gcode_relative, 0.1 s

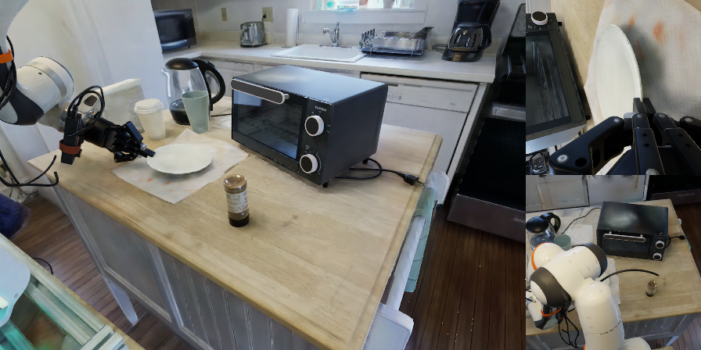R 428 87 39, 39 -78 -49, -24 43 -87, 5. Camera 10 -557 395, 71 46 -53, 53 -85 -4

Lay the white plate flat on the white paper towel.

G91 G1 X-0.3 Y0.0 Z-1.3 A0.0 B0.0 C0.0 S0.3
